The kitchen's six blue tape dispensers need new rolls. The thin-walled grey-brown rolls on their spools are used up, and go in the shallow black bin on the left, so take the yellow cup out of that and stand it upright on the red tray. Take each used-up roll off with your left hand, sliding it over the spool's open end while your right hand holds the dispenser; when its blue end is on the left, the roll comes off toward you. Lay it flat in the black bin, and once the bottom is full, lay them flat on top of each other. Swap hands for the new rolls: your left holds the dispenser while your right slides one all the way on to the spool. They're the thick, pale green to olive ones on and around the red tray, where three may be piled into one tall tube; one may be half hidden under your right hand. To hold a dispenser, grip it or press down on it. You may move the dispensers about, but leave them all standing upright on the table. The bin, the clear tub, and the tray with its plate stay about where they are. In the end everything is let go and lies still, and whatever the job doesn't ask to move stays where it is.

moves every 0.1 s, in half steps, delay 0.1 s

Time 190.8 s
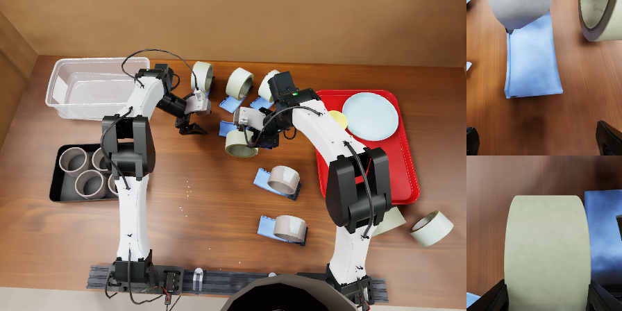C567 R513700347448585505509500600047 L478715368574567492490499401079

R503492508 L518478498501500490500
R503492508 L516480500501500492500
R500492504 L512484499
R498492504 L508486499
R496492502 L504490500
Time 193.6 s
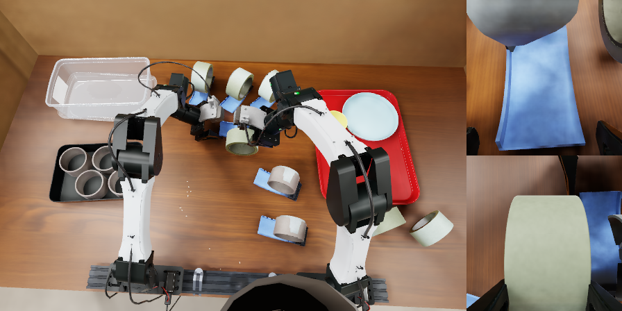C567 R513699348447584506509498600047 L489723368578563497494502400079

L512506499
L506506499
L504506500
L504506500
L504506500
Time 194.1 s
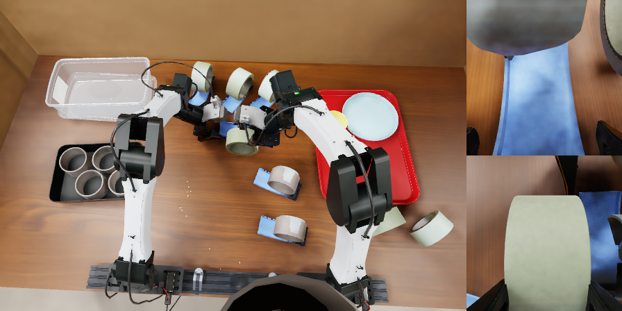C567 R513699349447584506509498600047 L491723367578563497495501400079

L504506500
L504506500
L502506500
L500504500498500500460
L500506500498500500460
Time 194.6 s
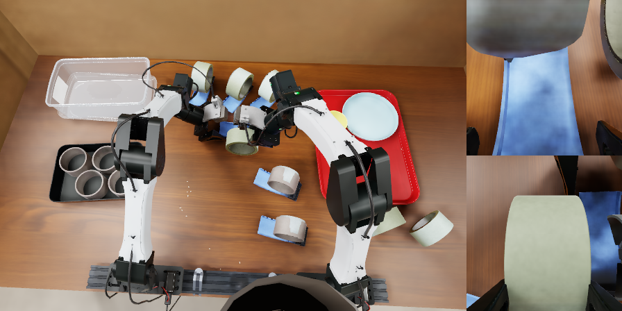C567 R513699349447584506509498600047 L492723367578563496495500400068

L500504500500500500460
L498504500500500500460
L498504500500500500460
L500504500500500500460
L498504500
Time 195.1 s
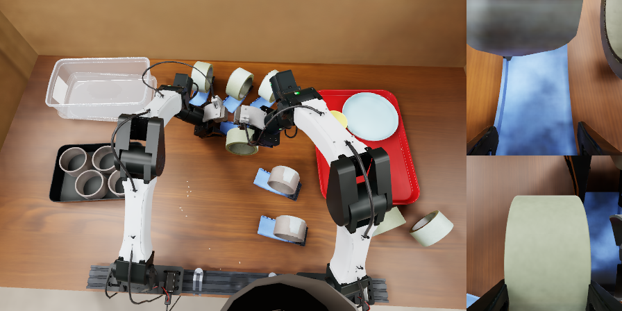C567 R513699349447584506509498600047 L492723367578563496495500400054

L498504500
L500504500
L500504500
L500504500
hold
L500504500
L500504498
L500504498
L500504498
L500504498
L500504498
L500504498
L500504498
L500504498
L500504498
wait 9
R504500516
R506498532
R507504537500500498490
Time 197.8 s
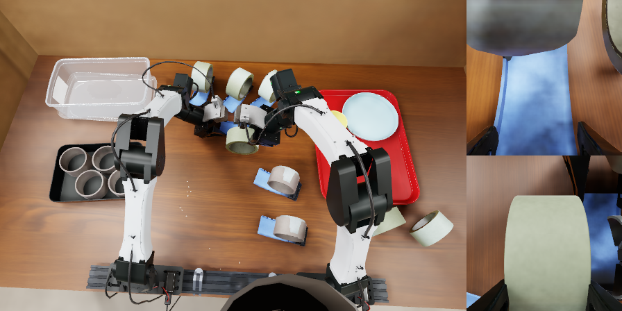C567 R513697350446584508509497600047 L492723368578563497495501400054

R506526532496500497490
R504548514489498495490
R505552505487498494490
R504546502489500495490
R502542502491500495490
